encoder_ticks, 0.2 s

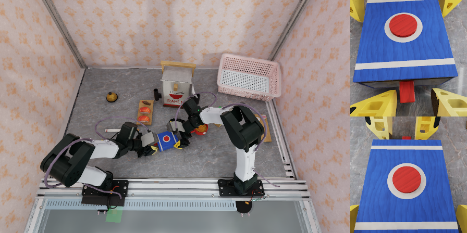R joints 34 113 61 -21 -48 -69, 244 5 33, -25 73 -64, 94 34 1, 92. L joints -24 81 16 16 32 31, 201 98 23, 23 -73 -65, -95 -31 2, 33. Camera -165 -1 939, 50 -1 -86, 0 -100 1
2430,3331,2742,1810,1501,1262,92,1772,2968,2229,2229,2415,2401,33

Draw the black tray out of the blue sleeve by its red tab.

2429,3331,2729,1810,1505,1265,93,1767,2968,2233,2238,2398,2397,34
